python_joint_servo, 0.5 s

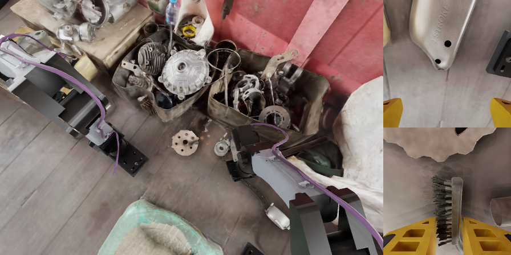R joints 50 111 60 -39 0 -1, 202 -68 22, 0 0 -100, 78 -63 0, 17. L joints 94 74 56 -74 -3 81, -22 501 163, -5 -2 -100, 23 -97 1, 76. Camera -9 -28 772, 30 24 -92, 62 -78 0
right.servo_j([0.873, 1.931, 1.049, -0.683, -0.001, -0.020])
right.gripper.move(0.017)
left.servo_j([1.638, 1.284, 0.978, -1.285, -0.047, 1.408])
left.gripper.move(0.076)

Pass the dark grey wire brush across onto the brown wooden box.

right.servo_j([0.928, 1.946, 1.193, -0.826, 0.001, 0.047])
right.gripper.move(0.000)
left.servo_j([1.436, 1.181, 1.007, -1.381, 0.109, 1.234])
